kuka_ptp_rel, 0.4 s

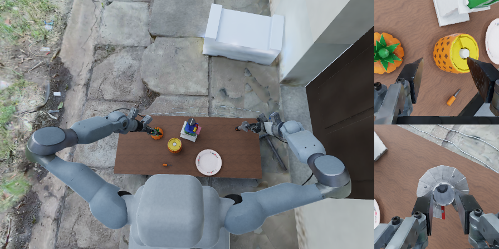R joints 66 26 -144 84 91 -8 -38, 467 -400 323, 32 48 -82, 58 -78 -23, 26. L joints -54 -39 126 -102 -115 24 21, 408 156 322, 3 -58 -81, -48 -72 50, 51. Camera 70 -38 1529, 31 1 -95, 3 -100 0

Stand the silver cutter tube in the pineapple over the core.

R: PTP_REL {A1 7.97, A2 -10.34, A3 -6.35, A4 7.13, A5 -1.77, A6 3.90, A7 -0.66}
R: GRIP(14.2)
L: PTP_REL {A1 4.01, A2 2.21, A3 -0.86, A4 2.93, A5 -1.94, A6 -0.97, A7 8.63}
L: GRIP(51.6)
